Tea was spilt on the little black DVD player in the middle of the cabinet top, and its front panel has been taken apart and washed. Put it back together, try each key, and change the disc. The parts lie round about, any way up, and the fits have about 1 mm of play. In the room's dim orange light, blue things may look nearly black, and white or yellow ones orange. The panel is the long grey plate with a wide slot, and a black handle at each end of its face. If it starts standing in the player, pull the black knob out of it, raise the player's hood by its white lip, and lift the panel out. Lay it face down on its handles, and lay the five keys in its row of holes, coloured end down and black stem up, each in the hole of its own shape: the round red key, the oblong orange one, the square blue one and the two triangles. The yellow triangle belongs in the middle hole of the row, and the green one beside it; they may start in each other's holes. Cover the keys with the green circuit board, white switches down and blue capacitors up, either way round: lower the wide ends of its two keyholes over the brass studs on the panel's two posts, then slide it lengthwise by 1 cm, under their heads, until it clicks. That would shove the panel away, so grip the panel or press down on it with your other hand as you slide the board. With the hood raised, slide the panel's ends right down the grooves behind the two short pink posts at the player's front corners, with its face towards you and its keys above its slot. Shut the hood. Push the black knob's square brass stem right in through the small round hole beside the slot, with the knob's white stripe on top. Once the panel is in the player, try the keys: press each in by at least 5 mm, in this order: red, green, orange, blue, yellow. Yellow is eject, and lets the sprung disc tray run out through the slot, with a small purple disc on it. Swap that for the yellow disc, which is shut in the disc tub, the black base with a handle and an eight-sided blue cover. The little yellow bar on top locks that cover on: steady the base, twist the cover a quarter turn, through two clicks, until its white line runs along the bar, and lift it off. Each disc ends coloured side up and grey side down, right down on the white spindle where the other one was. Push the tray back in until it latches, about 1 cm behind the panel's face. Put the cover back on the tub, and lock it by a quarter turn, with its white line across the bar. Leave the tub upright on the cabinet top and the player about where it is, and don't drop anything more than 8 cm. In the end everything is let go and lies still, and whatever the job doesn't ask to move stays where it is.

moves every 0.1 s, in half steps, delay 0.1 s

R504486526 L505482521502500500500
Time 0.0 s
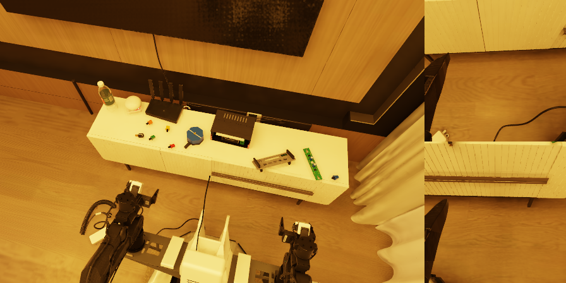C559 R587785326517544588598501480101 L431787364522546586596504474101

R510472549 L508464543503498497500
R513470563497502503500 L512454557
R509486545495500503500 L508466541
R510496549493502504500 L509470545503498497500
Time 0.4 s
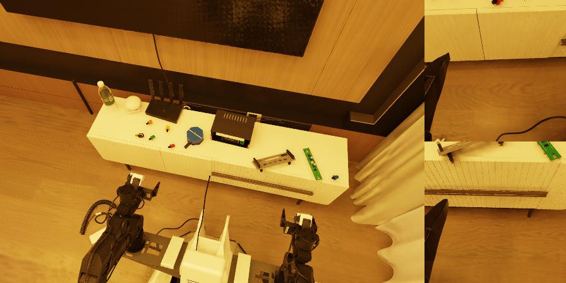C559 R589779335518541589598501480101 L432781372522545586596503474101

R509496562495500503500 L511468555
R516494574494502501500 L512466565503498497500
R510504551492502502500 L509476545
R510514551493500504500 L509482547
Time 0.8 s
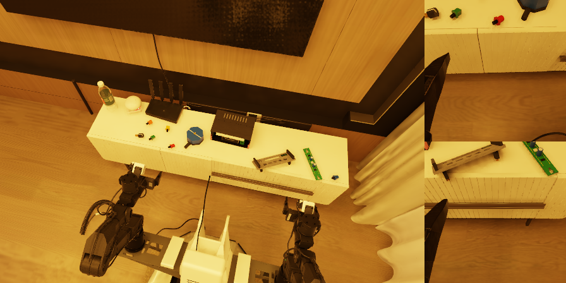C559 R592776346520541589597501478101 L434775381522543588597501475101

R522514558496504501500 L510482559503500497500
R539520567493510498500 L513480573
R525520545492506500500 L502488549
R529528542494506499500 L508492550501502498500
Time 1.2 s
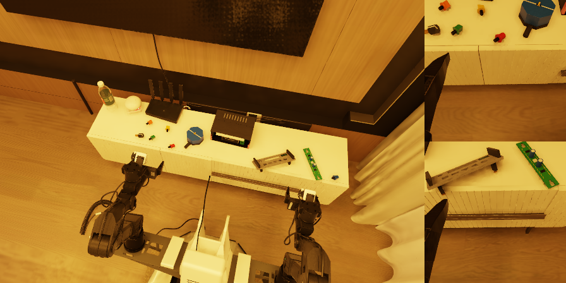C559 R596776357521542588597501476101 L436773392522542588597501475101

R535530551496506499500 L507492562505502497500
R543540560494508499500 L500496576
R532536540492506502500 L500500551
R534542531494506501500 L496502552502502500500
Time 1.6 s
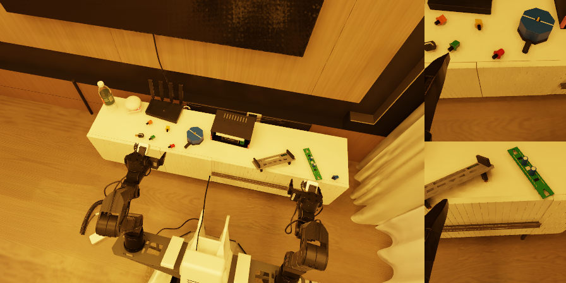C559 R602781367526542587596500472101 L438772404524540588596499474101

R543546533496508501500 L492506562504502499500
R550560537494508501500 L485512576504500499500
R534552523490506502500 L489510550
R519532510492504502500 L483514549
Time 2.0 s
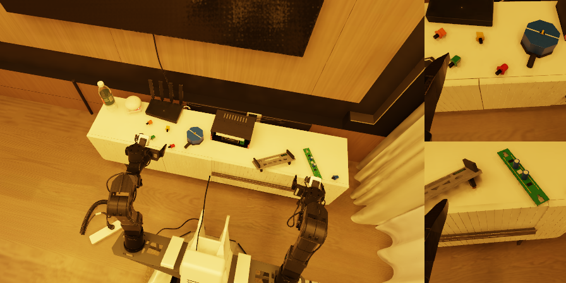C559 R610787373529543586595500468101 L436774415527538589596499472101

R504510501 L479516559504502499500
L472526571
L463534567500500500500
L459534561502502501500
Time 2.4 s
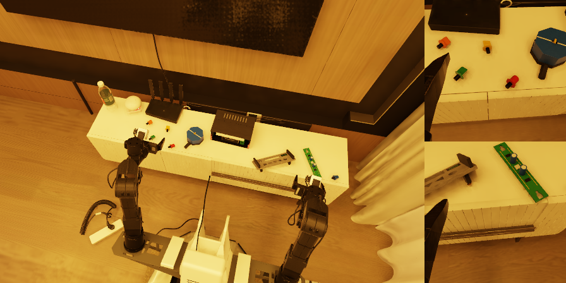C559 R610788374529544585595500468101 L433777425529536589595498470101

L458534555
L472524536
L476518526502500500500
L477514522
